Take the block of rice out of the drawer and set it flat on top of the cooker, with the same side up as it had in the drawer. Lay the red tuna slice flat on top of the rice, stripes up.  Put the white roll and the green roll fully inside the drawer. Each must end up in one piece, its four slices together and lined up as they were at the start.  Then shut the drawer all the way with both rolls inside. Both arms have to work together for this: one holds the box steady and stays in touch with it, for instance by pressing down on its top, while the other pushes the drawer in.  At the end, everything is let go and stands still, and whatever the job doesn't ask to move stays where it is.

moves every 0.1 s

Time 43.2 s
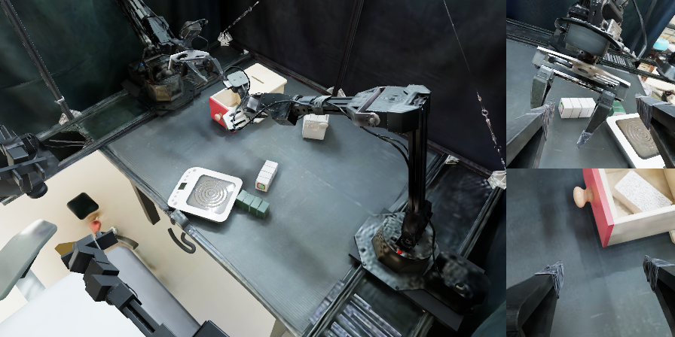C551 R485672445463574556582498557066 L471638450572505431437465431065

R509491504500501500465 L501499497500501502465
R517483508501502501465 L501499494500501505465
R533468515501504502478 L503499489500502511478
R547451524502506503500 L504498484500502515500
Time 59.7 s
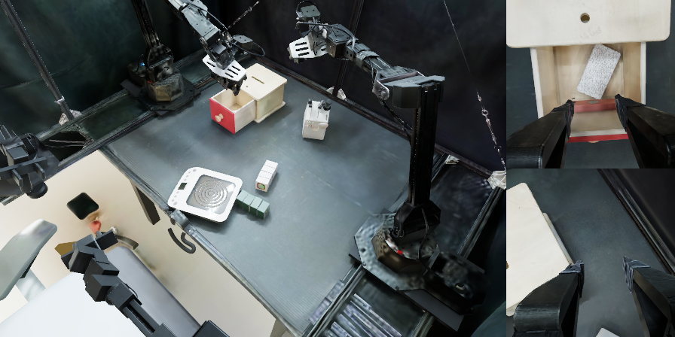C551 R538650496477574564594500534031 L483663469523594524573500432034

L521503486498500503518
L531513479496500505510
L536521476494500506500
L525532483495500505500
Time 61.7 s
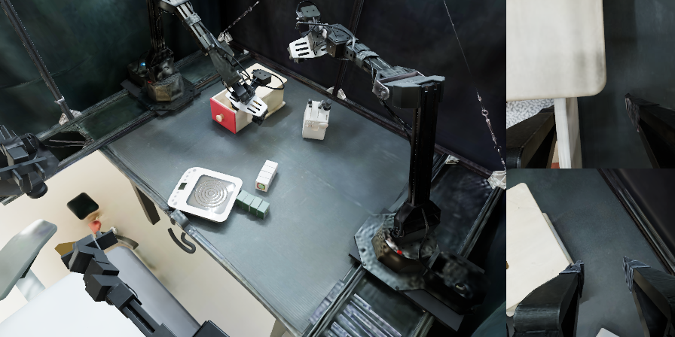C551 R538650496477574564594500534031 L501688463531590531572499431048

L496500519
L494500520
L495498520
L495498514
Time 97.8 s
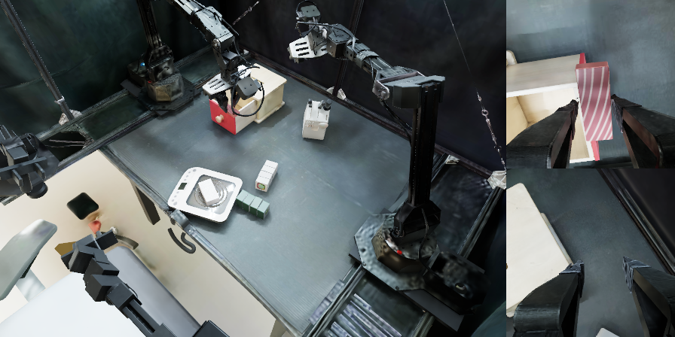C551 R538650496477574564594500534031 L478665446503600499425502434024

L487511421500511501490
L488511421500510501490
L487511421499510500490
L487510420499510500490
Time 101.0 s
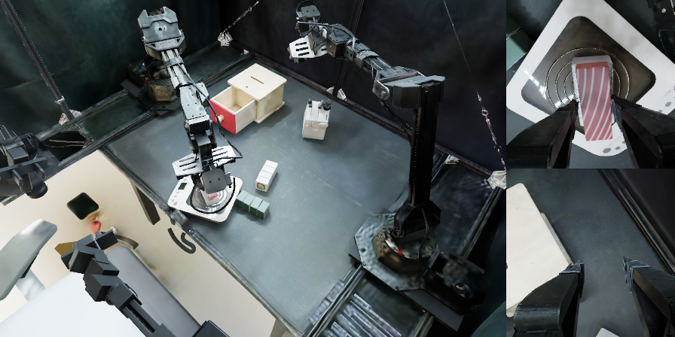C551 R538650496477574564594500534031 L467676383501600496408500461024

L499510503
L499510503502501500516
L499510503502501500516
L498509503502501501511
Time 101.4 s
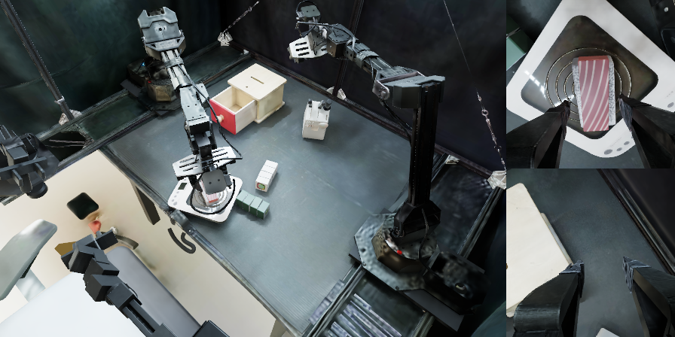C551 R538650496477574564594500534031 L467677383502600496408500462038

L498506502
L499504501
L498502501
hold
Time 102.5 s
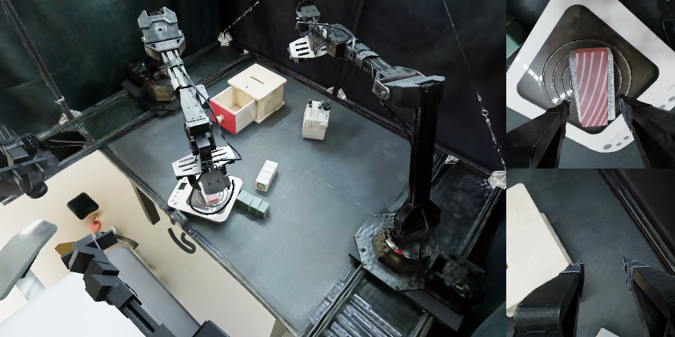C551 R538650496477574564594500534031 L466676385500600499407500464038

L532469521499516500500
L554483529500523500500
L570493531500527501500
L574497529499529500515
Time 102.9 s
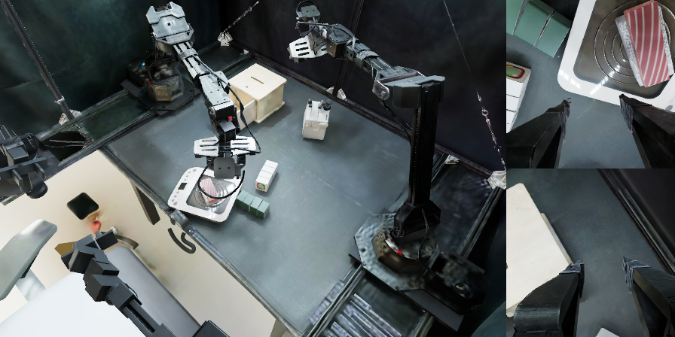C551 R538650496477574564594500534031 L483672395499600501400499498041

L571503527500530500515
L560504523500526500508
L550503519500522500500
L536500513500516500500
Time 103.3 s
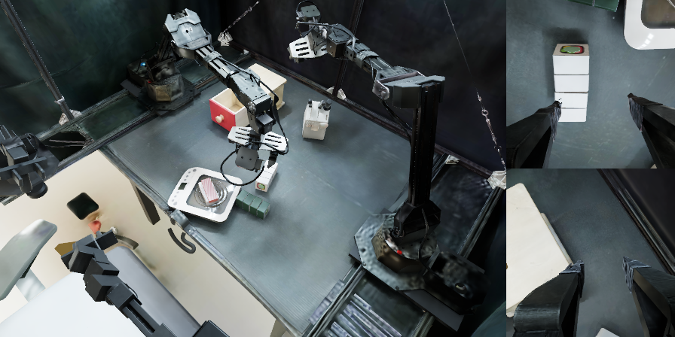C551 R538650496477574564594500534031 L502675403499600503405498531053

L526499510500512500500
L515497505499506500500
L508497502
L505497500
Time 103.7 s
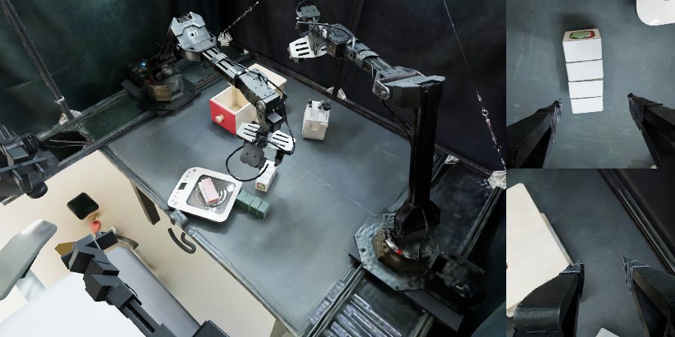C551 R538650496477574564594500534031 L506675405498600504408497539053

L505497500
L505497500
L505497500
L504497500
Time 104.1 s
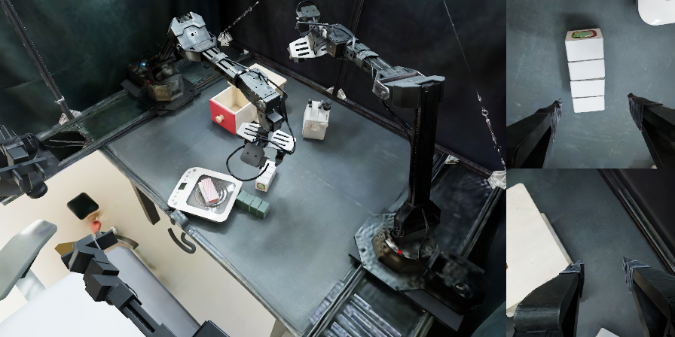C551 R538650496477574564594500534031 L506674405499600503408498539053

L503498501
hold
hold
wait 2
L500511500501500500500
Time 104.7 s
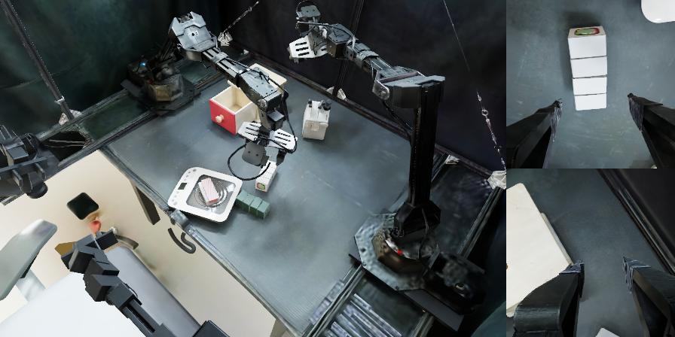C551 R538650496477574564594500534031 L507674405499600503408498539053

L499522500
L498533500
L498539501
L498532500
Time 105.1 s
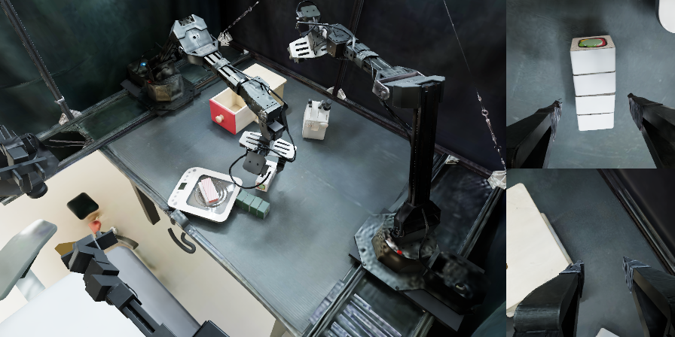C551 R538650496477574564594500534031 L508684405499600502408499539053

L499524500
L498515501
L498509501501501500500
L498505501
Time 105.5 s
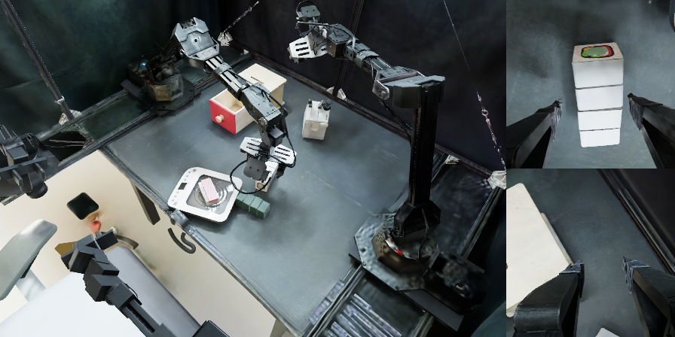C551 R538650496477574564594500534031 L508687404500600502408499539053

L497504501
L497504502
L497504502
L498502500
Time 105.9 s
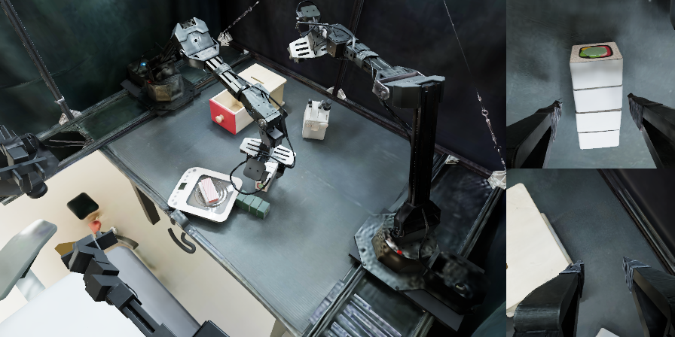C551 R538650496477574564594500534031 L508688405500600503408498539053

L498501500
hold
hold
hold
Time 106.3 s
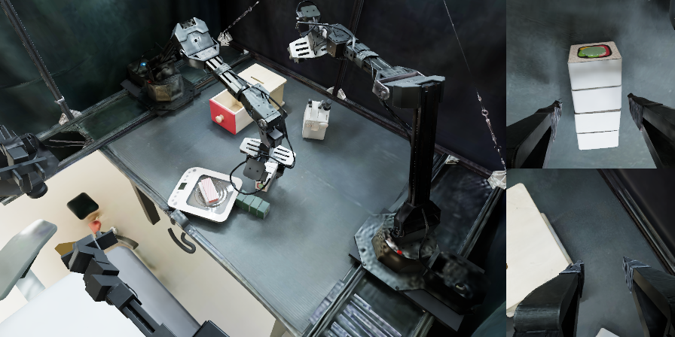C551 R538650496477574564594500534031 L508689405499600503408498539053

hold
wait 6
L500499500500500500474
L500499500500500500474
L500499500500500500485
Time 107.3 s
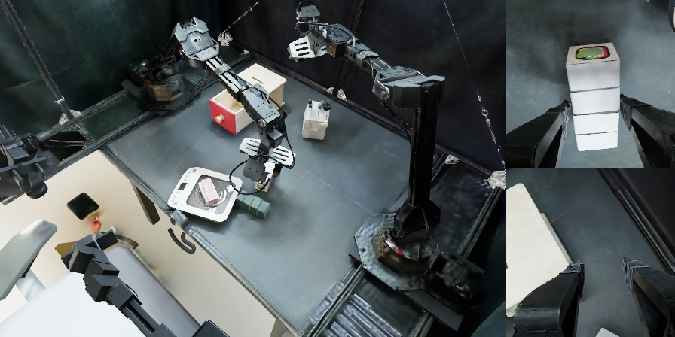C551 R538650496477574564594500534031 L507689405499600503408498539037

L500499500500500500490
L500499500500500500490
L500499499500500500490
L501486500
L500473500498500499490
L494458518495502501490
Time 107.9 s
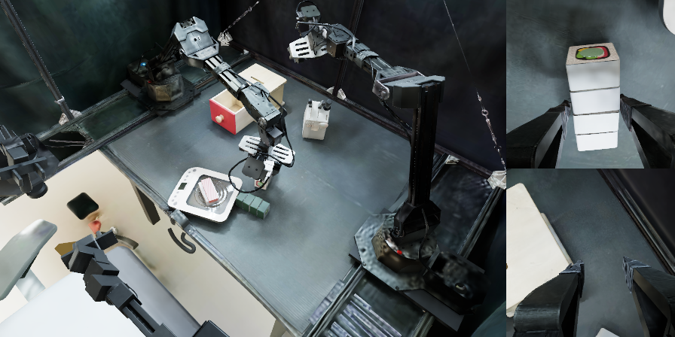C551 R538650496477574564594500534031 L506685406498600504409497540037

L487447536492503503490
L481450553490504505490
L480458564489504506490
L480463566488505507490
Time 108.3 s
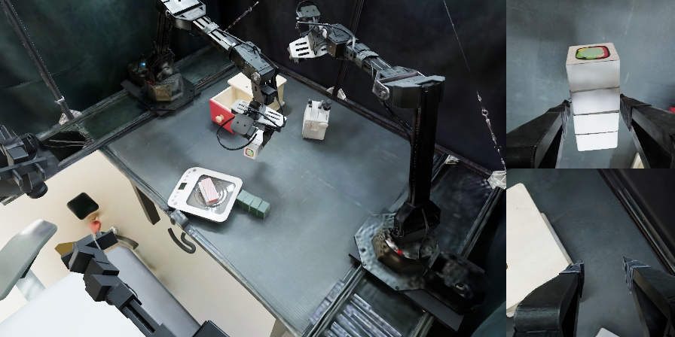C551 R538650496477574564594500534031 L499669423492599493413496549037

L478465564487505507490
L476467562487506508490
L475469563487506509490
L478481552490505509490
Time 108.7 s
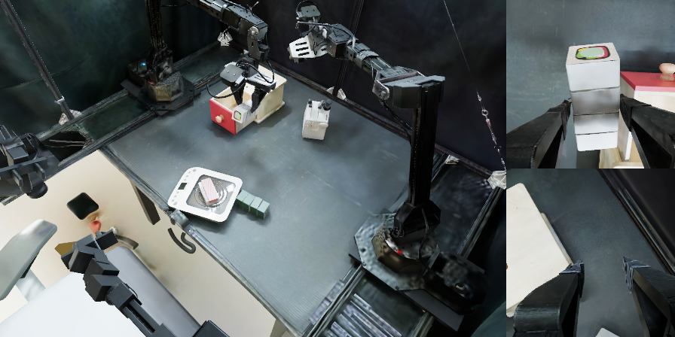C551 R538650496477574564594500534031 L491657445483597480418497558037

L481491542492504508490
L483498534493503507490
L484499532493503507490
L483503538493503507490
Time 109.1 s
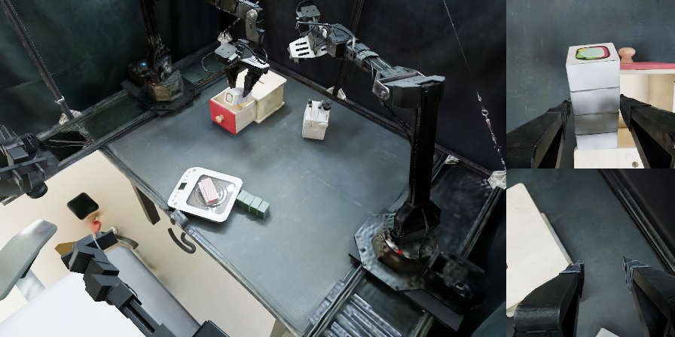C551 R538650496477574564594500534031 L485654458476593474423498563037

L482507541493503508490
L486508533494502507490
L489507523495502506490
L493506511497501505490
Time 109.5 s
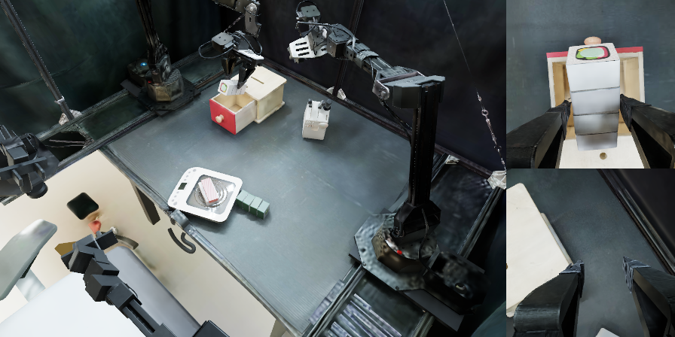C551 R538650496477574564594500534031 L481656469470590469426498567037

L496505505498500504490
L498504501499500503490
L499504501
L499504501
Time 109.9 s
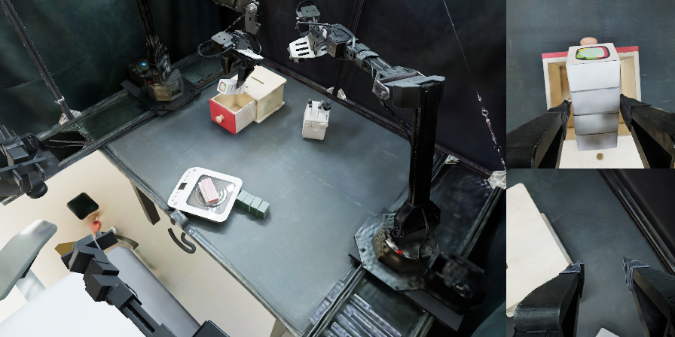C551 R538650496477574564594500534031 L480656470469590469427499568037

L499504501499499503490
L499503500
L500504500
L501503500
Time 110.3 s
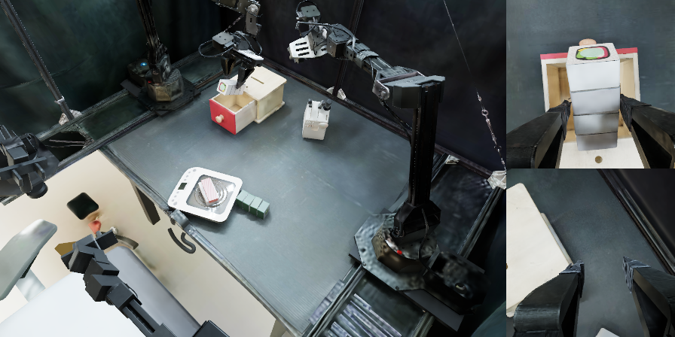C551 R538650496477574564594500534031 L480656470468589468426497567037

hold
hold
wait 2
L496505497498500500490
L492510495497499501490
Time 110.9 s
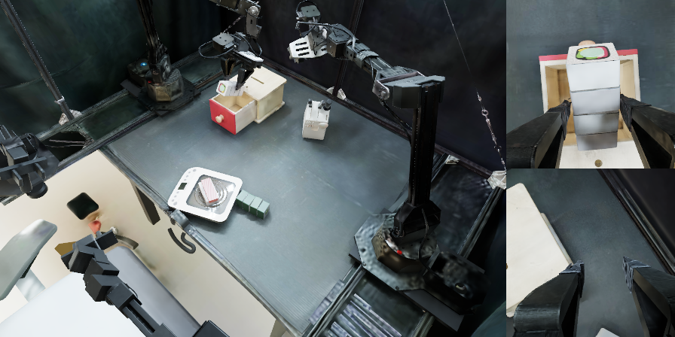C551 R538650496477574564594500534031 L479658469467588467426497567037

L493517495496499502490
L496519496496499502490
L500519499496499503490
L503518502495499504490
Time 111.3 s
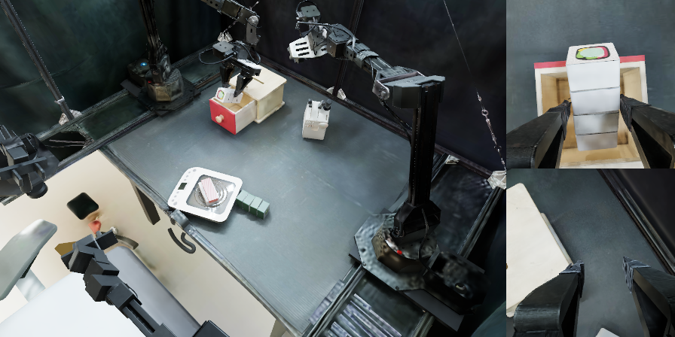C551 R538650496477574564594500534031 L479664468464586462426499567037

L506515506496499503490
L507512507498499502490
L506509507
L507507506
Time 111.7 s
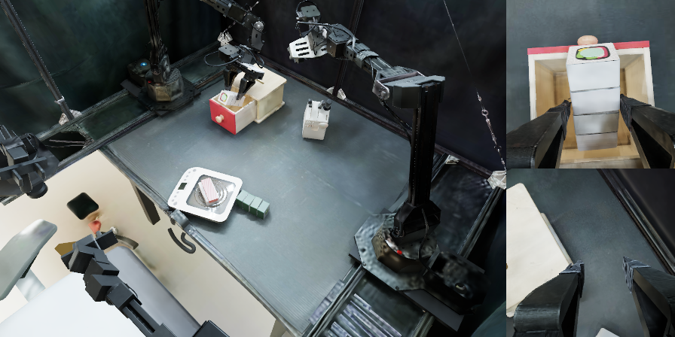C551 R538650496477574564594500534031 L480668471462583460426498567037

L507505506500501498490
L508503506501501497490
L506503504504500495490
L504504502507500493490
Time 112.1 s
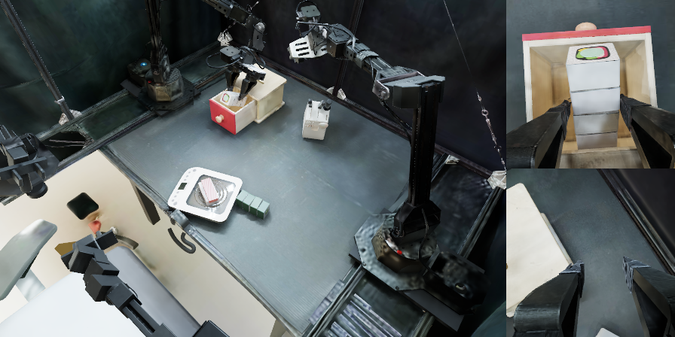C551 R538650496477574564594500534031 L482670473464585462426499567037

L502504500509501491490
L498505498510502491490
L497507498510501491490
L497508498511501490490
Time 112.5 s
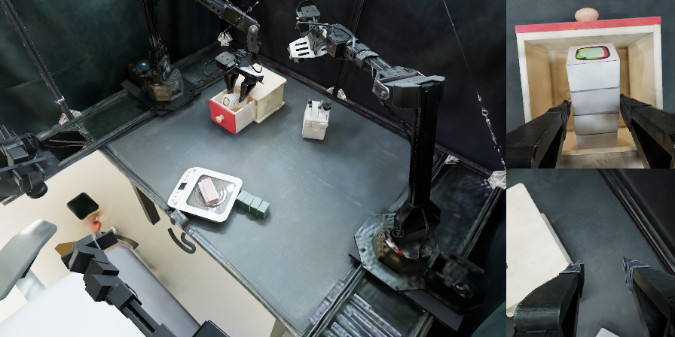C551 R538650496477574564594500534031 L482673473473592472426498567037

L498509499512501489490
L498509498513502488490
L498510498514502487490
L498512498514502486490
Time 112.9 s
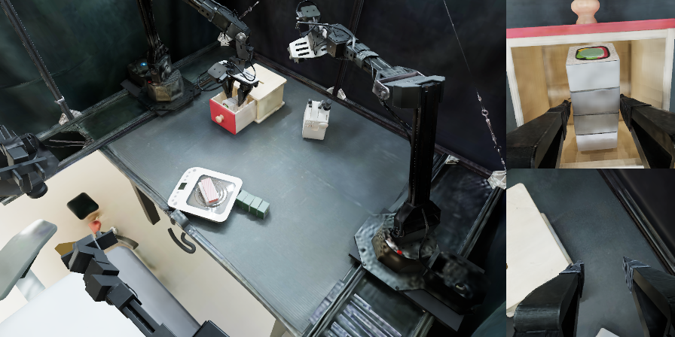C551 R538650496477574564594500534031 L482677472485598487425497567037

L499511498514502487490
L501511499513502488490
L502508499509501490490
L502506500506501492490
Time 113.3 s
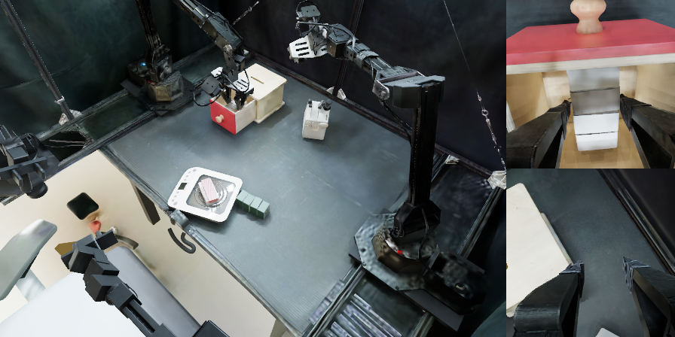C551 R538650496477574564594500534031 L481680472497600500425497566037

L503502500503501495490
L503500500502501496490
hold
L501499499
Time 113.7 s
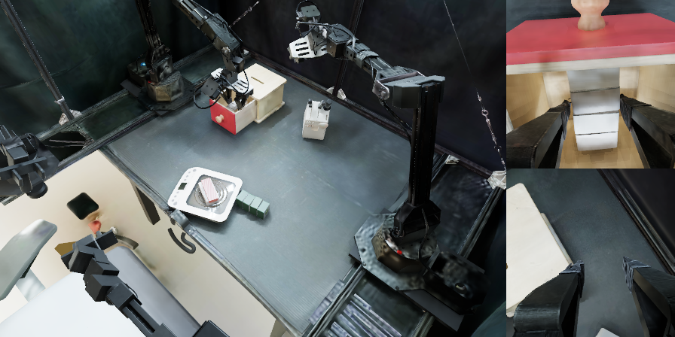C551 R538650496477574564594500534031 L482681472499600502425498566037

hold
L500498499
L500498498
hold
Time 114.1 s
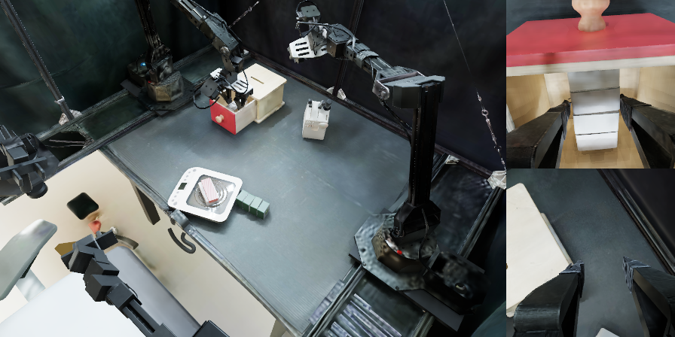C551 R538650496477574564594500534031 L482681472501600502425499567037

hold
hold
hold
L500505501
L499510502500500501490
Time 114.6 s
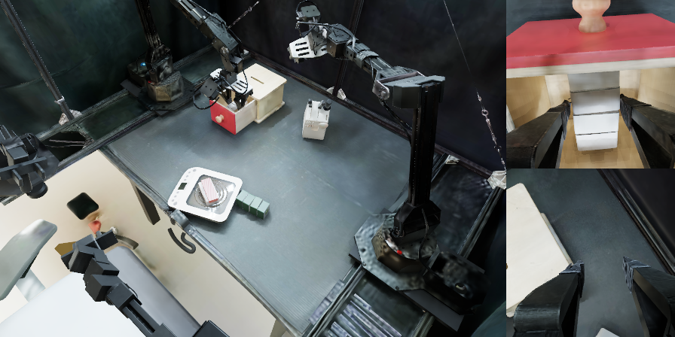C551 R538650496477574564594500534031 L482681472501600502426499567037

L500513502
L499514502
L501510501
L500506502
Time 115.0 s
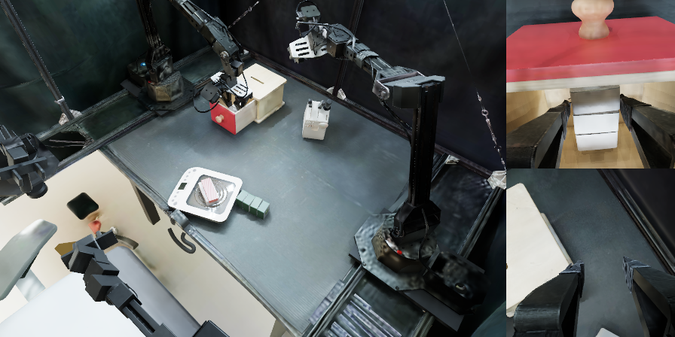C551 R538650496477574564594500534031 L482684472501600502426499567037

L500503502
L500503502
L500503502500500500514
L500503502
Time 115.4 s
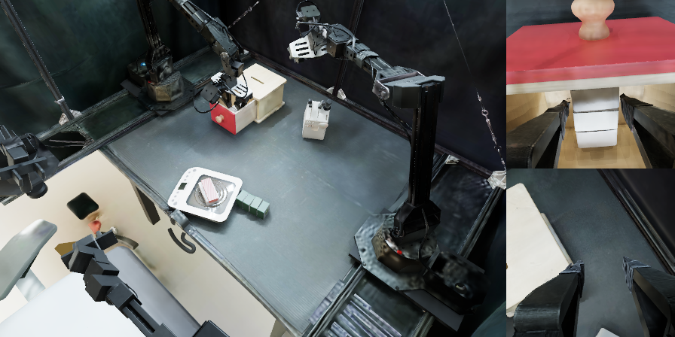C551 R538650496477574564594500534031 L482685472501600502426499567042

L500502502
L501501502500499500495
L500501501500499501495
hold
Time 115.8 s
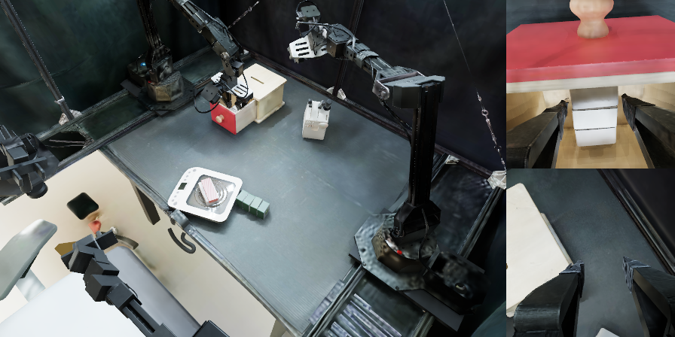C551 R538650496477574564594500534031 L482685472501600502425499567042

hold
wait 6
L502493499500500499500
L503486499
L504473498499501498500
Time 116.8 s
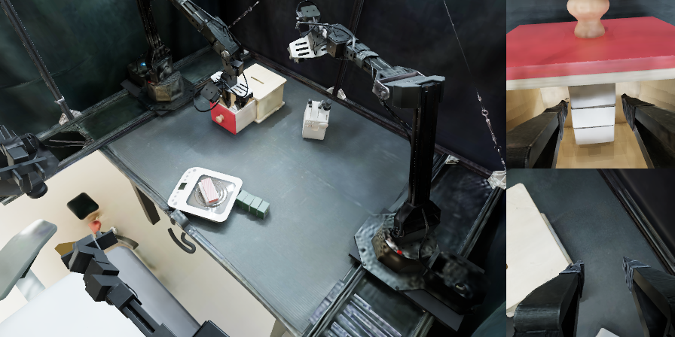C551 R538650496477574564594500534031 L482683472500600503425498566042

L506462497498501497500
L507450493498499497500
L506444491499497498500
L507462468499485499500
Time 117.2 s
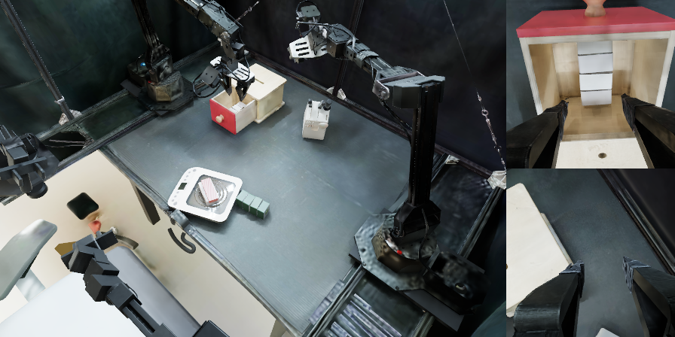C551 R538650496477574564594500534031 L483668470501600502422500562042

L508483445498475500500
L509499428496469499512
L511505424496466498512
L513507422495464497507
